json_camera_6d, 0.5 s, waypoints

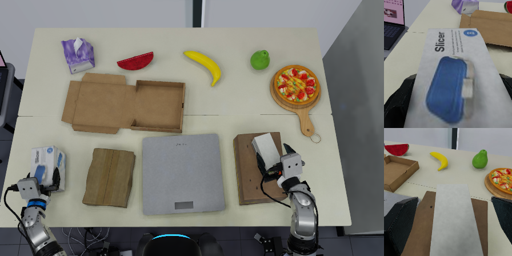R 231 66 926, -30 -75 59, 95 -29 12, 81. L -464 138 1013, -10 -77 63, 99 -11 2, 71. Camera 1081, 0 -36 -93
{"right": {"position": [0.231, 0.066, 0.926], "rotation": [-0.078, -0.594, -0.801, 0.950, -0.287, 0.120], "gripper": 0.081}, "left": {"position": [-0.464, 0.138, 1.013], "rotation": [-0.058, -0.624, -0.779, 0.993, -0.113, 0.016], "gripper": 0.071}}

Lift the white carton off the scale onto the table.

{"right": {"position": [0.231, 0.066, 0.926], "rotation": [-0.079, -0.594, -0.801, 0.950, -0.288, 0.120], "gripper": 0.081}, "left": {"position": [-0.475, 0.142, 1.019], "rotation": [-0.049, -0.604, -0.795, 0.992, -0.124, 0.033], "gripper": 0.060}}
